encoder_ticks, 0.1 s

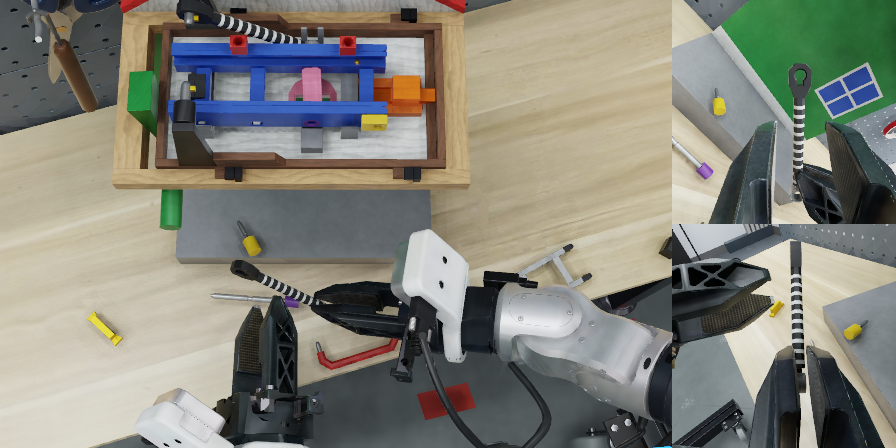R joints -34 -30 58 21 44 -17 23, 239 35 95, 37 90 -23, 87 -42 -25, 6. L joints 6 18 -33 -3 -65 -29 -7, 237 83 118, 97 -22 -12, -3 -56 83, 27. Camera 116 59 791, 26 -6 -96, -24 -97 0
1657,1702,2703,2289,2546,1851,2304,6,2119,2254,1669,2016,1312,1719,1973,27

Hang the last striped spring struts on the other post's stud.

1657,1702,2703,2289,2546,1851,2304,0,2119,2253,1669,2016,1312,1719,1973,25
